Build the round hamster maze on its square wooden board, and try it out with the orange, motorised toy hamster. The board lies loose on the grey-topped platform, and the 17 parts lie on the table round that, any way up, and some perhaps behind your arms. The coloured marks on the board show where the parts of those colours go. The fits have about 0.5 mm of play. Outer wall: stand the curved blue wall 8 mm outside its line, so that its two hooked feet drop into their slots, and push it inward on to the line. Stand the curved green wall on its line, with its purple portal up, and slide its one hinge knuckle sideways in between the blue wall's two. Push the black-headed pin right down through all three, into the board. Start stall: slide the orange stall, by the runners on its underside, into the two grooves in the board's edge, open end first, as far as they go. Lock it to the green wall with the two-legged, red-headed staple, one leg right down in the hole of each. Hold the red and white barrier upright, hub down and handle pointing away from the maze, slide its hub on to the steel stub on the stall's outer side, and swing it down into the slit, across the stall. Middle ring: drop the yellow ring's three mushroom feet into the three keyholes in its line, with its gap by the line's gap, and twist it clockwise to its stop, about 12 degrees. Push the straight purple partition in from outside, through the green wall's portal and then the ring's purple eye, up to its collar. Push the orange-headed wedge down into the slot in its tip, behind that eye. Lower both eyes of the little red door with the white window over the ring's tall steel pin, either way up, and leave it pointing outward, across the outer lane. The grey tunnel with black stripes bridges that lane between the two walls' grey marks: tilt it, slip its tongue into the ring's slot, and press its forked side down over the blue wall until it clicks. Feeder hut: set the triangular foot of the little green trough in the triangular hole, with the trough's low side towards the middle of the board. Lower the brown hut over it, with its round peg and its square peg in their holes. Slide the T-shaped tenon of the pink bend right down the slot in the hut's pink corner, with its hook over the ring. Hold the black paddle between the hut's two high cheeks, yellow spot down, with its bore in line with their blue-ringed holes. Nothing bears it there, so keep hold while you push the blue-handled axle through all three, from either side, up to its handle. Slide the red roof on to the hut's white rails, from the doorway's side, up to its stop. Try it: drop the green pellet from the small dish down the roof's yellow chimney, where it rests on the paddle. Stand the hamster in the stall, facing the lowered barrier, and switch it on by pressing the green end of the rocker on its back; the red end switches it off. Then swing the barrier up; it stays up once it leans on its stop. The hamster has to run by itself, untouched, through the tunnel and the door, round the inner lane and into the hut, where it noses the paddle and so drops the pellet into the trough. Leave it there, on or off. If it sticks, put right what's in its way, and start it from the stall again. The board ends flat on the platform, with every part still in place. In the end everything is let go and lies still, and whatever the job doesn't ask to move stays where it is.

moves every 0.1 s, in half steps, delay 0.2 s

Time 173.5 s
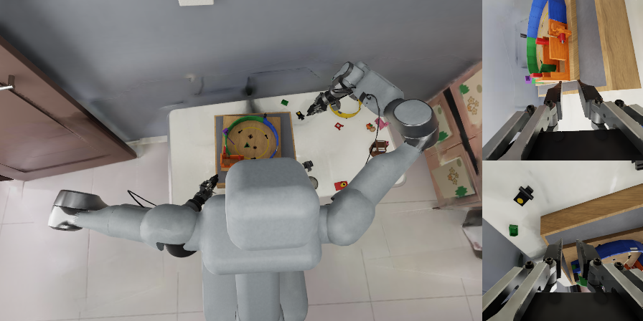C572 R581790401456590493478482404021e625673327 L475798325543548576501584446020e377698271

R545514523500524496500
R555518533499532493500
R541512521501520494500
R540514523501520494500
R550522530501530494500
